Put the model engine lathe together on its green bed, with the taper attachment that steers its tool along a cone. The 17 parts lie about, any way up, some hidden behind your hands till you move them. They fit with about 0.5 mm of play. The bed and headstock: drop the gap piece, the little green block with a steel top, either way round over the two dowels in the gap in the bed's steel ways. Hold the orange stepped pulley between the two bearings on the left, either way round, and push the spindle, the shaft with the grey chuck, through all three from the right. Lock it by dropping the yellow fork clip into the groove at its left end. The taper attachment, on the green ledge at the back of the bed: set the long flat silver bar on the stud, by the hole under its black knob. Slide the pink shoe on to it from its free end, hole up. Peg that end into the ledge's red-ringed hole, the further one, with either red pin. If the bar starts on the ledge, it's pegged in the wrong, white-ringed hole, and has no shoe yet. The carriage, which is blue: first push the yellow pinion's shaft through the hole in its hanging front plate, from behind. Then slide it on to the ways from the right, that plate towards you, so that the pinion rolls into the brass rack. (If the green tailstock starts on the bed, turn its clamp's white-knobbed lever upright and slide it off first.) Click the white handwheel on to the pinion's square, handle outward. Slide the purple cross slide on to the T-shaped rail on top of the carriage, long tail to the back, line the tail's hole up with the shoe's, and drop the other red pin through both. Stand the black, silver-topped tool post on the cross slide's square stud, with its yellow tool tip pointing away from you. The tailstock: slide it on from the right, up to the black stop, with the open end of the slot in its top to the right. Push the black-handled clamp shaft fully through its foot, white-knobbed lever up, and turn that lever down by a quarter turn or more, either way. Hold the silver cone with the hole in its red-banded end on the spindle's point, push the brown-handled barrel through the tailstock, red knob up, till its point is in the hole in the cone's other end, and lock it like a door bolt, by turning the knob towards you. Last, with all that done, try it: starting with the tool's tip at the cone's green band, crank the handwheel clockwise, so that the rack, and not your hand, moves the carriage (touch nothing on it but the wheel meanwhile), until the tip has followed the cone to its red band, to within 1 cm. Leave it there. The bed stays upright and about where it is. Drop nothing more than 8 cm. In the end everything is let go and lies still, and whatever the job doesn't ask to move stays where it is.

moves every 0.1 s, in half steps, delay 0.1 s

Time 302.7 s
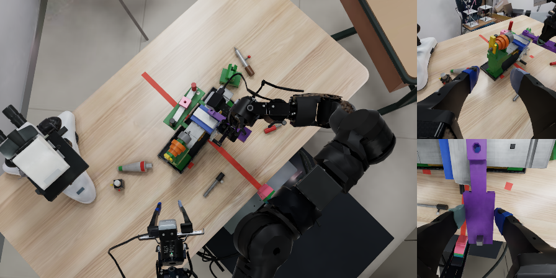C576 R512819342486599510560501580040e573776338 L470796286492525597600500508044e505748209

R485506490e485516467
R488510486
R492510488
R492508491498502499490
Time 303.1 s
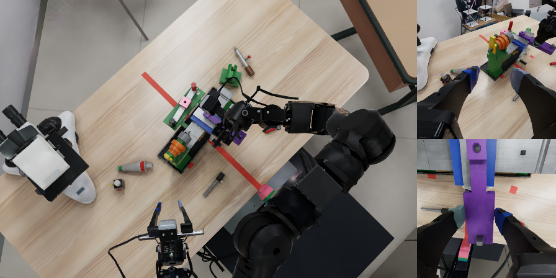C576 R509820340485598510560501580040e570778335 L470796286492525597600500508044e505748209

R491506492
R494504495e494506482
Re497506485
hold
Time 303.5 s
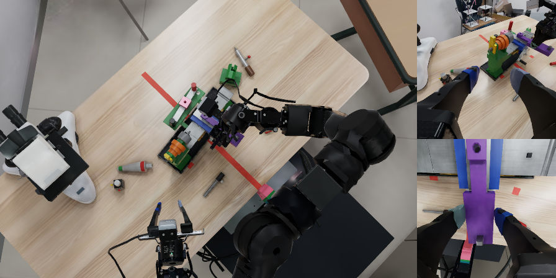C576 R507821339485598511560500580040e568778333 L470796286492525597600500508044e505748209

R503502497
hold
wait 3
R499502502
R497502503500502500490
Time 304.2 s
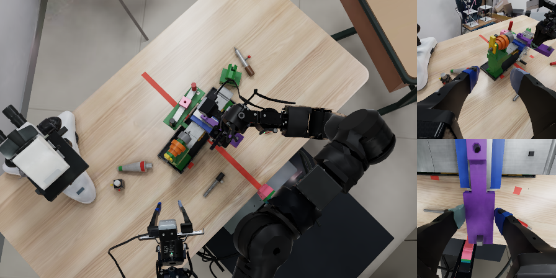C576 R508821339486598510561501580040e568779332 L470796286492525597600500508044e505748209

R495502503
R493500502
R495500503499502502490
R495498503
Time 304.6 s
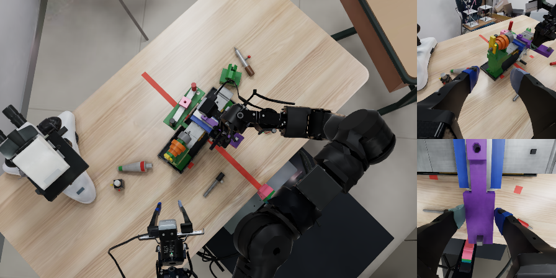C576 R507822339487599510561501579040e567779332 L470796286492525597600500508044e505748209

R492498507e493502489
R489498507e490502490
R491500505
R492500504
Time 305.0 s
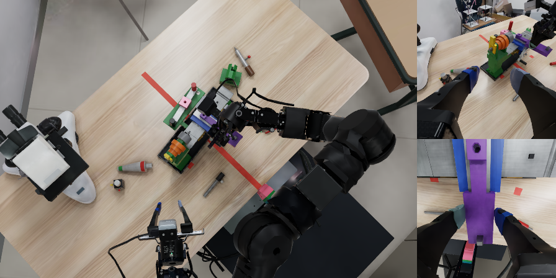C576 R506822340486599509562501579040e566779331 L470796286492525597600500508044e505748209

R495502503
R495502503
R496502505
R495500506
